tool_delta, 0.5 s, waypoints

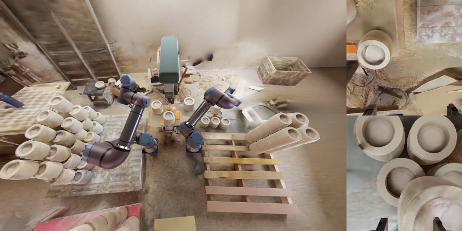R 669 1244 915, -1 100 -1, -100 -1 -1, 60. L -314 784 719, -3 88 48, -100 -2 -2, 88. Camera 1534, 0 86 51, 100 0 0

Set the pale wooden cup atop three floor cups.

R499499493502499500499
